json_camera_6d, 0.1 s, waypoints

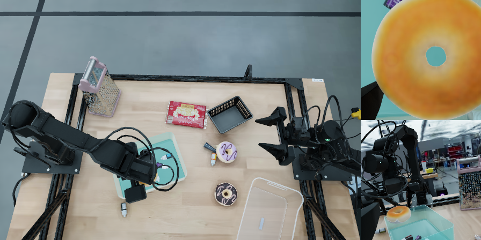R 250 40 853, -98 -12 -14, 3 -84 55, 80. L -147 191 926, 14 38 91, 25 88 -41, 76. Camera 1024, 0 -42 -91
{"right": {"position": [0.250, 0.040, 0.853], "rotation": [0.187, -0.532, -0.826, 0.025, -0.838, 0.545], "gripper": 0.080}, "left": {"position": [-0.147, 0.191, 0.926], "rotation": [0.959, -0.281, -0.026, 0.247, 0.879, -0.407], "gripper": 0.076}}

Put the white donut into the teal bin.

{"right": {"position": [0.250, 0.040, 0.853], "rotation": [0.186, -0.532, -0.826, 0.025, -0.838, 0.545], "gripper": 0.080}, "left": {"position": [-0.163, 0.185, 0.940], "rotation": [0.940, -0.341, 0.015, 0.319, 0.863, -0.393], "gripper": 0.068}}
